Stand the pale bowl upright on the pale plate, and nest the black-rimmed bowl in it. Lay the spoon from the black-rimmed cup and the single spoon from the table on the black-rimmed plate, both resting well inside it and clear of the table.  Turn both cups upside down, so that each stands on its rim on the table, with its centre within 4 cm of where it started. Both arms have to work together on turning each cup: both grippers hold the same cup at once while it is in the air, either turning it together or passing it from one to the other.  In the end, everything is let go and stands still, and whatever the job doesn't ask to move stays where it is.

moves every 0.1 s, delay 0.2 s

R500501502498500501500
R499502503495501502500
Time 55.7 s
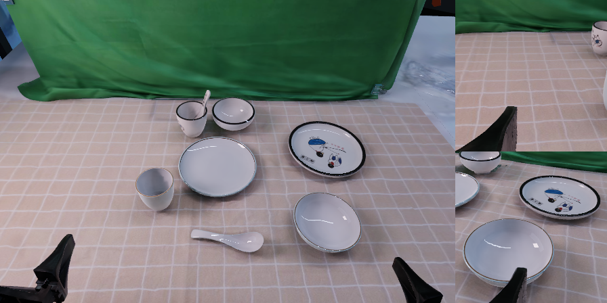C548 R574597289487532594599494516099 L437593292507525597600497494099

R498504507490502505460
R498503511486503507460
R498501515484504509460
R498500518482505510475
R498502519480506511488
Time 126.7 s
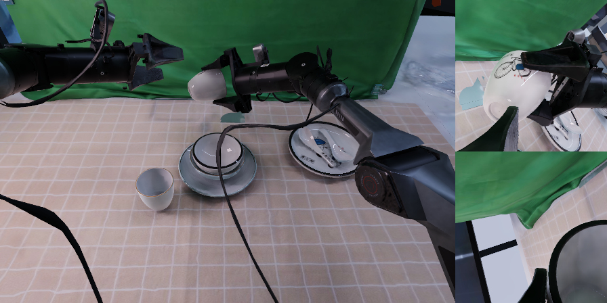C548 R494597390419541543529590468076 L475574373583525550550429451097

R501476491481507518490
R501476490481507517490
R500476489481506517490
R499476489481506517490
R498476488481506517490
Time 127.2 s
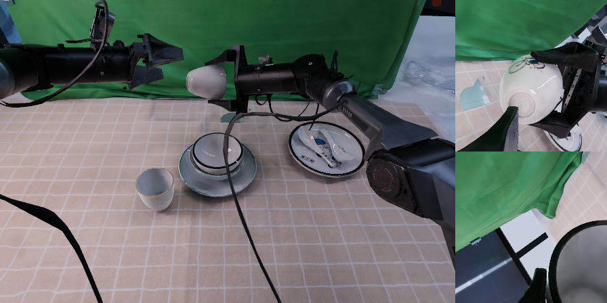C548 R493593387416535541504580440076 L475574373583525550550429451097

R497477487481507517490
R497477486481506516490
R497479489487504512490
R496479489489503511490
R495480489490503510490
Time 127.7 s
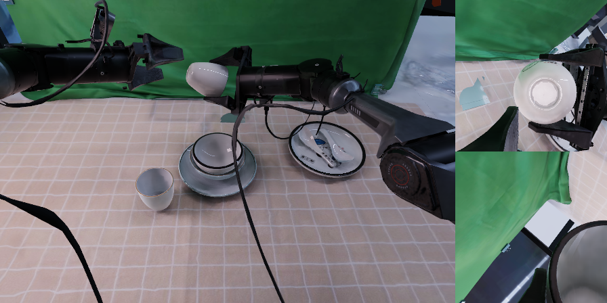C548 R494590384414530542483560422076 L475574373583525550550429451097

R494480487490503510490
R494481489492502509490
R495481489492502509490
R494482488492501509490
R495482489492501509490
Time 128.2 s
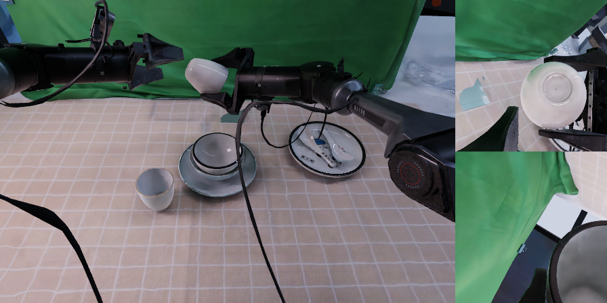C548 R493588382414528543474549417076 L475574373583525550550429451097

R495483491495500507490
R496484493498500505490
R497484494500499503490
R497485494
R498484494501499503490
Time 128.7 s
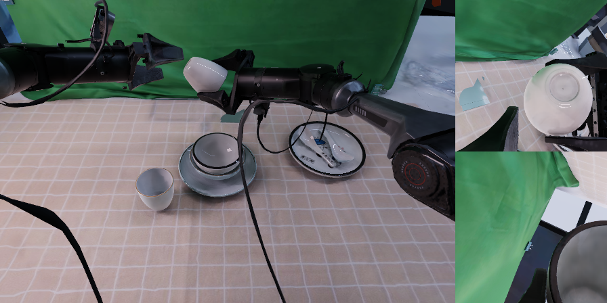C548 R492587380414526543469540414076 L475574373583525550550429451097

R498484494501499503490
R497485494
R497485494
R497485494
R497485494
